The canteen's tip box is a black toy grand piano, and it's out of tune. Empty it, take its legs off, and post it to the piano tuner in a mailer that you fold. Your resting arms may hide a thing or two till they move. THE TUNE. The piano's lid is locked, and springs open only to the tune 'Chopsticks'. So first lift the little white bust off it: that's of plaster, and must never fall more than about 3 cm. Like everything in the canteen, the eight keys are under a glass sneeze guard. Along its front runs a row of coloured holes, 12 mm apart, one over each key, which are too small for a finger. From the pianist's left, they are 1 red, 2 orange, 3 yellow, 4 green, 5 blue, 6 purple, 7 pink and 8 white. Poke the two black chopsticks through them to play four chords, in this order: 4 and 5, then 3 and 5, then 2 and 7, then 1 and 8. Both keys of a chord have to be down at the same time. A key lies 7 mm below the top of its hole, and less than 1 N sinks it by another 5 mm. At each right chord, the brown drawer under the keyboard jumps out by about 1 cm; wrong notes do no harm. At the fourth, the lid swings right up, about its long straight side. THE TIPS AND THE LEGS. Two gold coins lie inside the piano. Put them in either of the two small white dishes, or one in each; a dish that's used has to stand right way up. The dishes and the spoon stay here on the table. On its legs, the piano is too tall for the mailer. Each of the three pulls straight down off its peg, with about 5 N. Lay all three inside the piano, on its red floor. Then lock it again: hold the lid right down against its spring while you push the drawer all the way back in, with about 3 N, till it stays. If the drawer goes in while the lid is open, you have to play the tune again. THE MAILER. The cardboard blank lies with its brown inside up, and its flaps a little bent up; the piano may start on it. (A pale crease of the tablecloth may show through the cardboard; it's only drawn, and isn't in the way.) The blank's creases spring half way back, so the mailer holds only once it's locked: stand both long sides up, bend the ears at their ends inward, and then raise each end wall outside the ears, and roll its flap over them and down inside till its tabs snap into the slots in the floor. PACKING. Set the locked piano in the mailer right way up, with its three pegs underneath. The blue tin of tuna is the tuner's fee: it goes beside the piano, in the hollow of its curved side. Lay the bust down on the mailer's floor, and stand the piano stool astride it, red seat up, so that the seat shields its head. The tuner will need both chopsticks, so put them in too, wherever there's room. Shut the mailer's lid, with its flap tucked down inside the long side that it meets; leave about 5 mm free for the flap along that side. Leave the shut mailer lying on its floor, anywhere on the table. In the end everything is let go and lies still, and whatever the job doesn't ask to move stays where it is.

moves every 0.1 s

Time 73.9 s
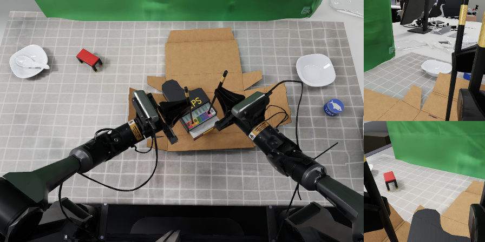C570 R520658331439511579580509560006 L501658321587502549549495413007

R507476490506501503494 L492477489506500497495
R509471489508501504494 L490471487507499496495
R512478494506502503494 L488477487506499496495
R513486498504503502494 L487486489504498497495
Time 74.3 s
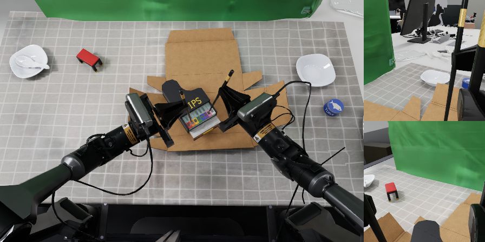C570 R522652329440506580580508560006 L499653318587497549549498413007

R513492501503504502494 L487493491502498498495
R509494499502503501494 L490493494
R505497499 L494494498501499498495
R502498500501501500494 L497497502500499499495
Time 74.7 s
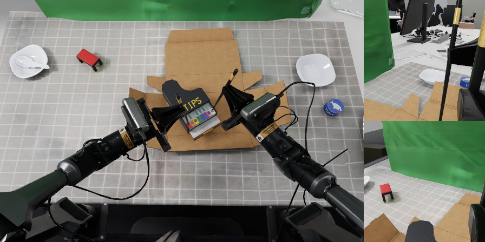C570 R524652330442505581581508558006 L497653316587497549549498413007

R502498500 L497498502
R500500500500500500494 L498500503
R499503501 L499502504499499500495
R500503501 L499501504
